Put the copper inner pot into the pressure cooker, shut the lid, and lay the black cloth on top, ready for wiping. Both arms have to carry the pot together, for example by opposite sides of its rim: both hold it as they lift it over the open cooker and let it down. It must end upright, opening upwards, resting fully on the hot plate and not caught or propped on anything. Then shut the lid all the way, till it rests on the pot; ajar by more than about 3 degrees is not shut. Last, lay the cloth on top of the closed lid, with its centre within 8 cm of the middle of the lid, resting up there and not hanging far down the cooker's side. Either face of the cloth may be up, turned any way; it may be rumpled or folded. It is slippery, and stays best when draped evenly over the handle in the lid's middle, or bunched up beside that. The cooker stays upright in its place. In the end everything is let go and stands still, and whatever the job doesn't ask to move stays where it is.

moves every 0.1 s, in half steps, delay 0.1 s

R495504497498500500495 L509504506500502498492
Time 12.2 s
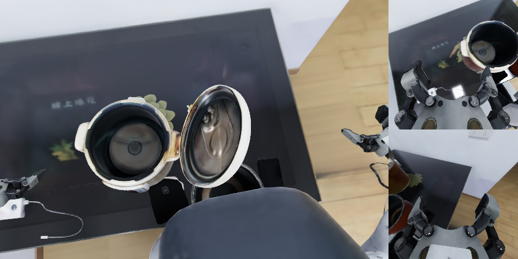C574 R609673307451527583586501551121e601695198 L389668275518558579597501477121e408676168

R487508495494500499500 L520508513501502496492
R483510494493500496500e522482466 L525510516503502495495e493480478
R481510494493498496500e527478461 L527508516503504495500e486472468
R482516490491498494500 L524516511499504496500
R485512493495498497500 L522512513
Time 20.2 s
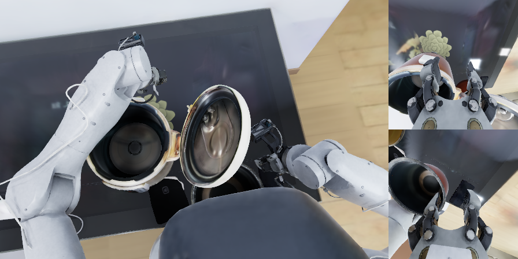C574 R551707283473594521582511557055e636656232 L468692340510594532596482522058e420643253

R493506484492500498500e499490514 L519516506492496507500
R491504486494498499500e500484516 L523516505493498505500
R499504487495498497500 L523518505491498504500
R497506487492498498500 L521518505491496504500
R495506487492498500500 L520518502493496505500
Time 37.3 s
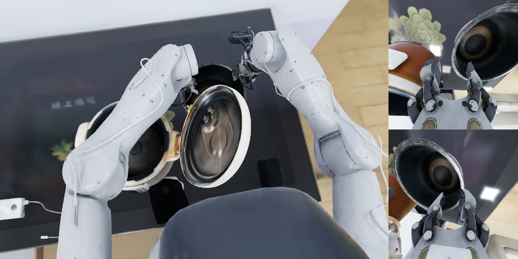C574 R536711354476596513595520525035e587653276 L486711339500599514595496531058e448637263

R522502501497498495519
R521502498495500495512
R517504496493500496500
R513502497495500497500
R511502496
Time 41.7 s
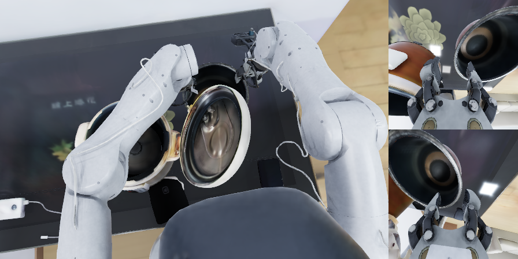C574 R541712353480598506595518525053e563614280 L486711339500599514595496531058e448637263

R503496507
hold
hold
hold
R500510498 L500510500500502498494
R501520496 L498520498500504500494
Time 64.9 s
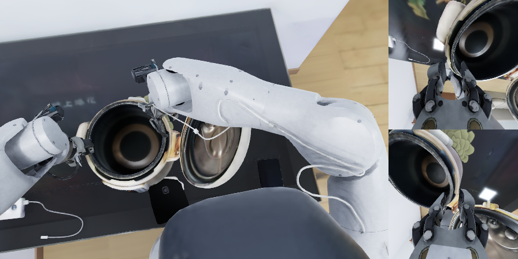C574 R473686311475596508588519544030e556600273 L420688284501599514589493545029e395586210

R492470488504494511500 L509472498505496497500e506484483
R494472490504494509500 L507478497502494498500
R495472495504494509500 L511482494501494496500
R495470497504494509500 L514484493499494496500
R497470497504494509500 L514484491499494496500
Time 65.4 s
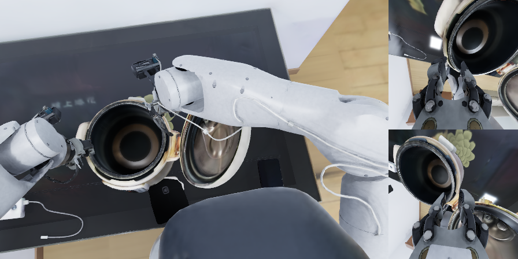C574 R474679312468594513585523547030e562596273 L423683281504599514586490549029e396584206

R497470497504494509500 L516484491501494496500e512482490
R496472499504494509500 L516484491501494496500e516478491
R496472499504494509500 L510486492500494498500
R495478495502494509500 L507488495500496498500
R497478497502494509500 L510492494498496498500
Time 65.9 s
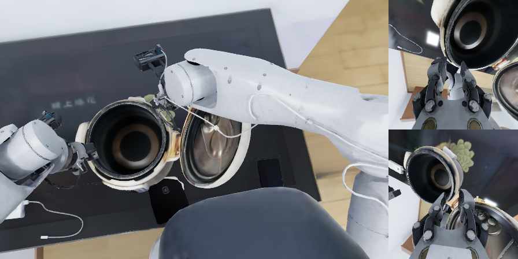C574 R475672315462591517583525550030e567594272 L427680278507599512583488554029e398581204

R500478500504494509500 L512494490497494497500e518478500
R502474502506494510500 L514494491498494498500e525472499
R502476502505494507500 L508494492498494500500
R502476502505496507500 L508494490498494498500
R502476502506496510500 L510494490498494498500
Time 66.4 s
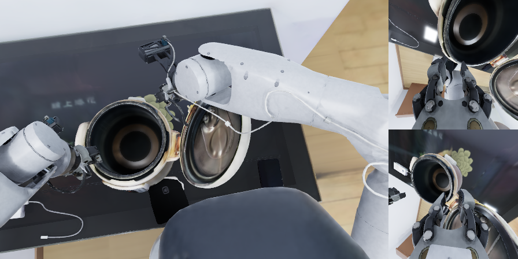C574 R478667319456587521580527553030e573592271 L431679274509599508580488559029e401577204

R502476502506494510500 L512494490498494498500e525476499
R500478500503494507500 L510494494498496498500e530470503
R502480502505496507500 L504496493498496502500
R503482505504496509500 L508500492496494499500
R507482506504496509500 L510500490496494499500
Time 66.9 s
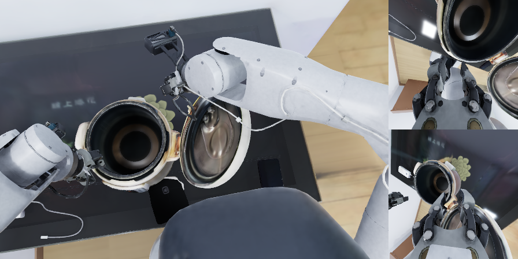C574 R480661323451583525578529556030e578591270 L434678270511599505576488564029e404573203

R509482506506496510500 L510500492498494498500e525478506
R509482506507496508500 L512500492498496498500e532474505
R509484506505496507500 L505500489496494501500
R507482506504496509500 L508500490496494499500
R505486503505496507500 L508500493
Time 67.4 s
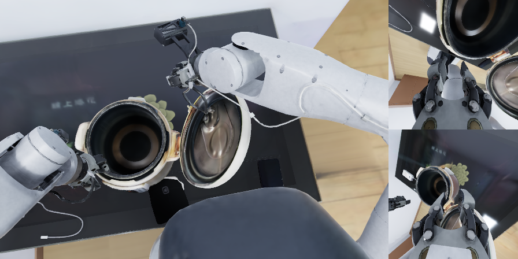C574 R484657327445578530575531559030e585591269 L437679267514599501572489568029e409570204

R507488504505496507500 L508502493498496500500e523484505
R507490504505496507500 L510502492496494499500e529480508
R512490509505496507500 L506504489496494501500
R511488506506496510500 L508504490496494499500
R512488509506496510500 L508506490496494499500
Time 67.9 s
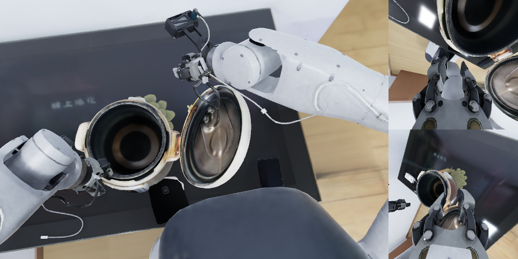C574 R488654332440573534573531561030e590592269 L440679263515599497569491572029e412567205

R513488507505496507500 L508506490496494499500e523488509
R512488509505496507500 L511506488496496499500e526484510
R504490501505496507500 L504504493496496501500
R506494501505498507500 L506504493498496500505
R510494502504496509500 L510508492496494499505
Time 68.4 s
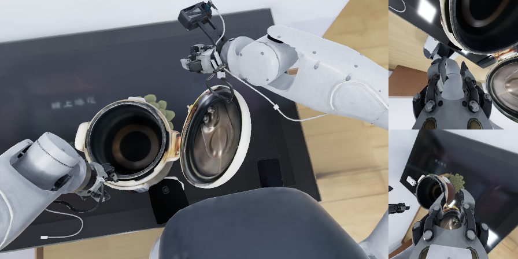C574 R493651336436567537570532563030e596594268 L443681260517598494565494576030e416565207

R515494507504496509500 L511508488496494499500e516492510
R517494508504496509500 L511510488496494499500e522490511
R513496505506496510500 L509510488496494501500
R515496505506498510500 L509510488496494501500
R513498505504496509500 L511510488496494499500
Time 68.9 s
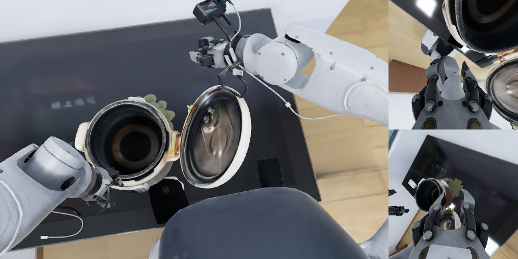C574 R498648341431560541568533566030e602596266 L446683256519598490560496580033e419564208

R515498505504496509500 L513510488496494499500
R517500506506496510500 L513512488496494501500
R518500504506496510500 L513514487496494501500e519496516
R516502503504496511500 L513514487494494501500e519496516
R515500505504498511500 L509516486494494501500
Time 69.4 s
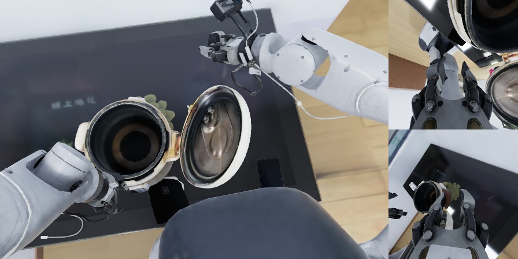C574 R504647344426552544564533569030e608599265 L449686252521597487555500584033e421564211

R517502506504498509500e516508493 L511516488496494499500
R512500501505496507500 L510512490498496500500
R513500499504496509500 L510514490498494502506
R513500499506496511500 L515518489498492502506
R518506500506496511500 L515520487496494501500
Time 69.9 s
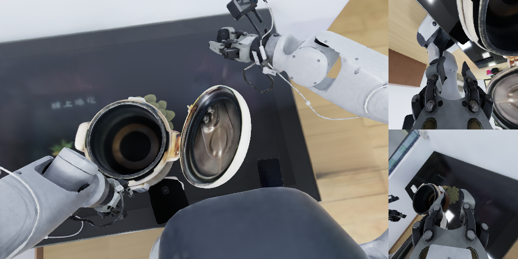C574 R510647348423543546562534571030e613602263 L452689248523596484549503587037e422564214

R518508500504496511500 L515520487496494501500
R518506500504496511500 L515520487496492501500
R518506502506496511500 L516520485496492501500
R510504500503498507500 L510514492
R509508496503498507511 L510514494498496502500
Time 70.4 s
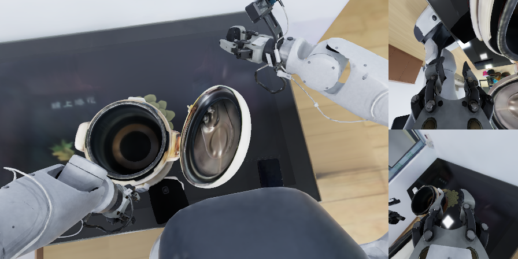C574 R516648350419534548558535574030e617607261 L456694244524595481542507590039e425565219

R508504493504496509511 L511518494499494504500
R514512493504494511507 L513522488497494503500
R514510493504494511500 L515524489497494503500
R517510496504496511500 L514524491498492502500
R515508495504496511500 L515524489498492502500
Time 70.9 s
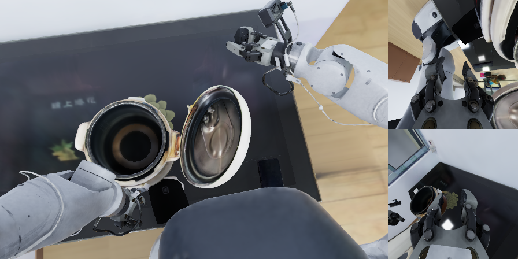C574 R521650350416526547554535577040e621611260 L460699242524595480536510593039e427566224

R511508496502498511500 L510518490499494504500
R510510492502496511508 L512518492499496504507
R509510488504494511508 L513522495499494504507
R513514488504496511506 L514526493499494504500
R513514488504496511500 L514526491501494504500
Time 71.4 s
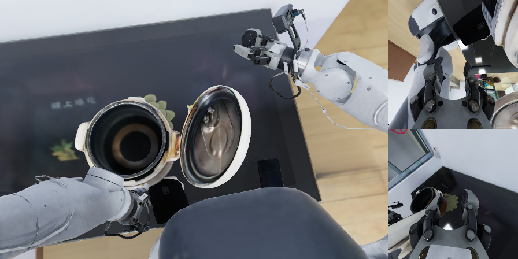C574 R526652350413516547549536579047e623615259 L463704239523595480529513595045e430569230

R513514487504496511500 L514524491501492504500
R513512487504496511500 L514524491499492504500
R506510489502496511500 L511520494499496504500
R505512485502494511508 L511520496501496504500
R507514479504494511508 L513524499503494507500e494524525
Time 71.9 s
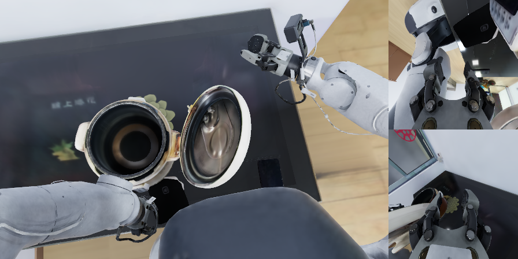C574 R531655348411507546545536582049e626619257 L467709237521596482521513597045e432573236

R511518478503494513505 L513526495501492506500e488530528
R509518477501494513500 L520526494501492504500
R509518479501494513500 L517526496501492504500
R507516479503494513500 L513524495501494504500e482536525
R505516477502494511508 L511522498501494506506e469540522
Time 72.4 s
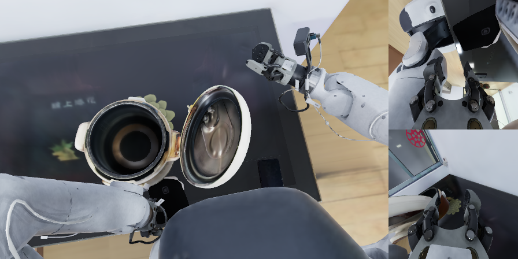C574 R534659344410496542538537585055e627624256 L470716236517597484513513598045e432579243

R502514474502494511508 L516520501503492505506
R502512474503494513506 L516522503503492503500
R500514471501494513500 L512522503503494505500e473542519
R500514471501494513500 L509522504503494507500e462550516
R500512471501494513500 L516520503503492503500
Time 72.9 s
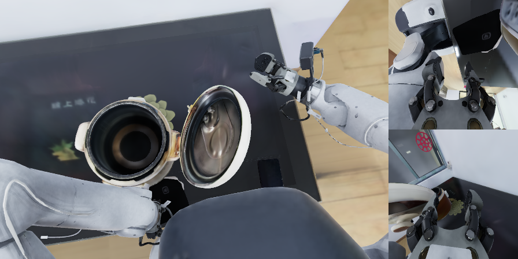C574 R537663339409487539532537587063e628628256 L472721235513598487506512599051e428588248

R499512477502494511500 L514516503503492503500
R497510477502494511508 L510514502503494505500e473542510
R496508472502494511508 L507516506503494505500e463550508
R493510468500492510505 L511516506502492502500
R494510470500492510500 L509516506503494503500
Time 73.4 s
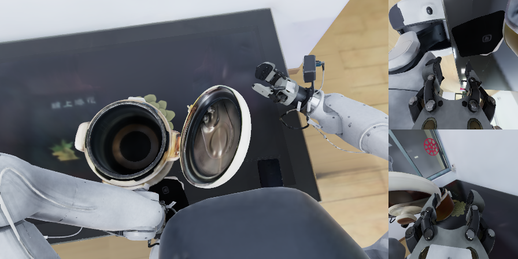C574 R538667332409479535526536590070e628632255 L474726235510599490499510599051e422599251

R494510470502494511500 L509516506503494505500e478546507
R494510470502494511500 L507516504503494505500e469556503
R494510470499494512500 L513516507503492503500
R493508476500494510500 L509514506503494503500
R491508476500494508508 L507514508503494503500e480544500
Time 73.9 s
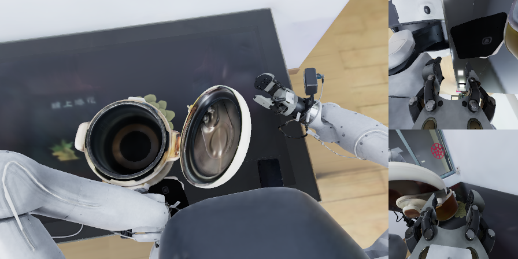C574 R539670326409472531520536591070e628636255 L476729236508599493494508599051e419608253

R490506473500494510508 L503514507503494505500e470552496
R488508469500494510506 L507514506502490502500
R488510469500494510500 L507514508503492503500
R488508469500494510500 L504514509503492503500e484544497
R488508469500492510500e490508510 L505514507503494505500e477554493
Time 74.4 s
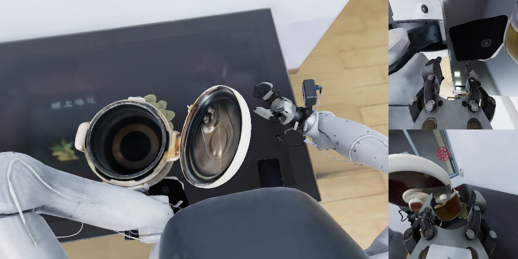C574 R538673320410466528515536592078e628639255 L477732236505600495488505599051e417616253

R488508471500492510500e490508510 L507516506502490502500
R488510473500494508500 L507514506502492502500
R488508473500496508507 L502512509503492503500
R488506473500494508507 L502510509503492503500e482544488
R486506470500494510505 L501512506503492503500e475550482
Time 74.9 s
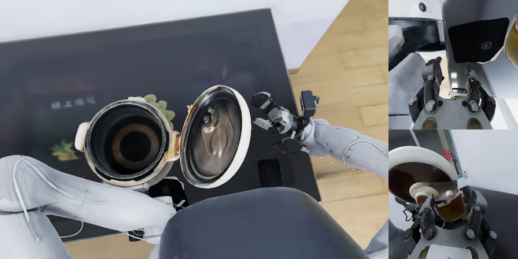C574 R538676313412460524509535593082e626642256 L478736237502600497482503598051e415625253

R486506470500494510500 L503514505502490500500
R486506470500494508500 L503512507502492502500
R486506470500494508500e500526492 L500512510502492502500
R486506470500494510500e500530490 L500512508502492502500e490534488
R491506476498496510500 L501512506503492503500e487538485
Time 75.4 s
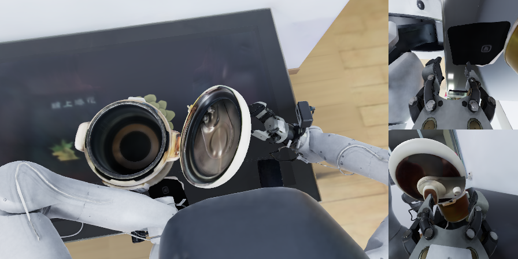C574 R536678306413454519503533594085e625646256 L478739238501600498476502597051e413632251

R489504475498498510505 L501510504502492502500
R485502474500496510505 L499506506500494500500
R484504470500494510500 L498504508502494500500
R485504474500496508500e496530489 L499504506502494500500
R485504476500496508500e499532485 L499506506e490520488
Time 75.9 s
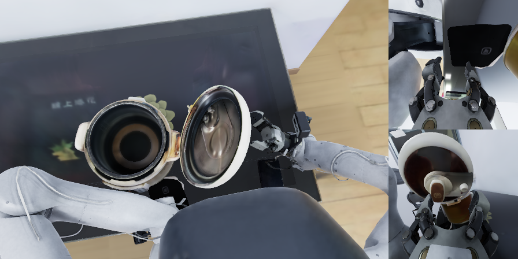C574 R534680300416449516499532595089e624651256 L479740238501600499471501596051e411637249

R490502479500496510500 L498506508502496500500e488522487
R490502481498496508500 L497504505500494502500
R487500483499498506500 L497502505
R489498485500498508500e499524487 L496504507502496500500
R489498485500496508500e500526484 L497504505
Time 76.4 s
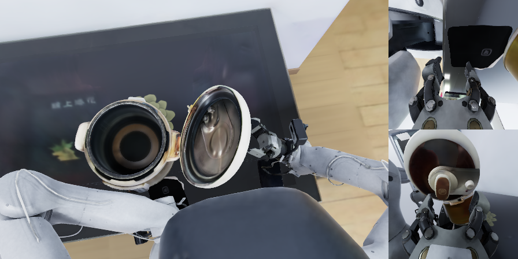C574 R532682295418445514496530595089e624655254 L479741238501600499469501595051e410640248

R492500490499498506500 L497504505
R492498490 L497502505
R492496492499498506500 L497502505e493512492
R490496490498498508500 L497500505e494512490
R490496492499498506500e497524485 L497500505
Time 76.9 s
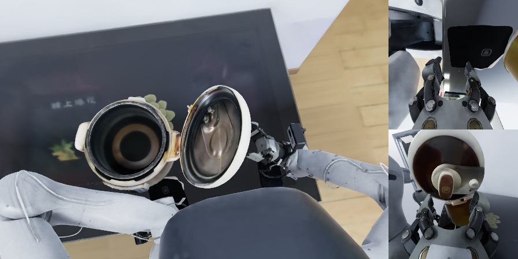C574 R531683293419442513494530595089e623659252 L479742238501600500469501595051e409641247

R490496490501498506500e500526482 L499500506
R495496493500500508500 L499500504
R493498492499500506500
R490496492499500506500
R490496492499498506500
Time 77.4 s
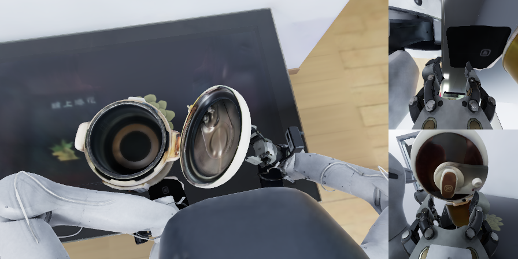C574 R530683290421440512493528596089e623663249 L479742239501600500468500595051e409641247

R490496490498498508500e495522487
R492496492500498508500e496526483
R493498494499500506500
R494496499
R496494499
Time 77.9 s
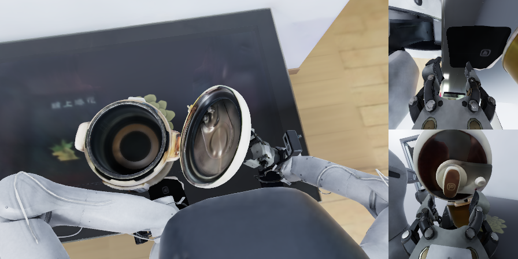C574 R529684288423438511491528596089e622666247 L479742239501600500468500595051e409642246

R496492501
R496492501
R498494500
R498496500
hold
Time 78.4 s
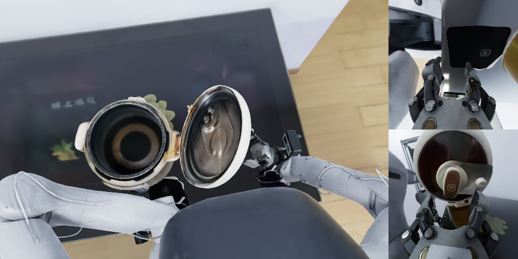C574 R529683288423437511491528596089e622667247 L479742239501600500468500595051e409642246

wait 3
R492496500497498503500 L500512500500498500500
R486494499494498507500 L500524498
R482492498492498507500 L501528494
R484492497492498507500 L502528492
R490494498497498505500e497516487 L501518494
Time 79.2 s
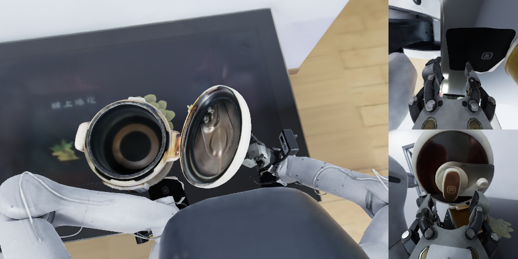C574 R526682288426434513489532594089e621668248 L478746239500600500467500594051e409644246

R488492499497498505500e497518485 L501514496
R487492501495500505500 L503516497
R485490501495500505500 L503518497500498500500
R488490499495500505500 L501516496
R488490499497500505500 L501514496
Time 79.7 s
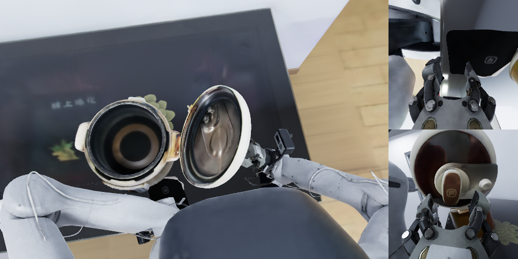C574 R523680288429432515486535593089e619671246 L479750238500600500466500594051e411646246

R488490499497498503500 L501514496
R492492500e499512487 L502510498
R493492503498500502500e499514485 L502506498
R496494501 L502504498
R494494501497500503500 L502504498
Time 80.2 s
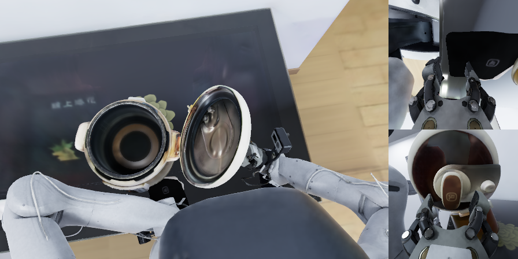C574 R521678289430431517485537592089e618673245 L479752238500600500466500594051e411648246

R493494503 L500504498
R491494502499500504500 L501504496
R493492503 L501504496
R493492503500500502500 L502504498
R493492503498500502500 L502504498
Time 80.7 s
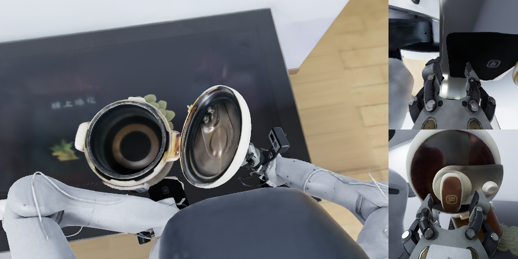C574 R519676289432429518484538591089e617674245 L478753238500600500466500594051e411648246

R493490503e498510491 L502504498
R496492501e498510491
L502504498
L502508498
L501506496e499510494
